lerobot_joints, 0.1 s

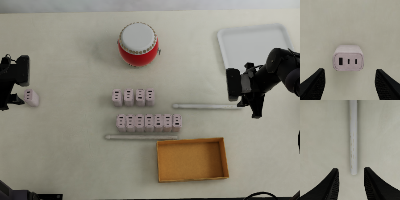R joints -8 110 -70 13 57 -100, 347 -267 92, 0 16 -99, 100 4 0, 29. L joints 21 110 -75 -10 60 108, 340 417 86, 2 -15 -99, -98 -19 1, 61. Camera 17 -13 858, 38 3 -93, 5 -100 -1
{"right_j1.pos": -8.1, "right_j2.pos": 109.5, "right_j3.pos": -69.5, "right_j4.pos": 13.0, "right_j5.pos": 56.9, "right_j6.pos": -99.8, "right_grip.pos": 29, "left_j1.pos": 20.8, "left_j2.pos": 110.5, "left_j3.pos": -75.0, "left_j4.pos": -10.3, "left_j5.pos": 60.4, "left_j6.pos": 108.1, "left_grip.pos": 61}

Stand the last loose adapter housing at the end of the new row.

{"right_j1.pos": -8.1, "right_j2.pos": 109.5, "right_j3.pos": -69.5, "right_j4.pos": 13.0, "right_j5.pos": 56.9, "right_j6.pos": -99.8, "right_grip.pos": 30, "left_j1.pos": 20.5, "left_j2.pos": 110.5, "left_j3.pos": -74.5, "left_j4.pos": -10.8, "left_j5.pos": 59.3, "left_j6.pos": 108.6, "left_grip.pos": 63}
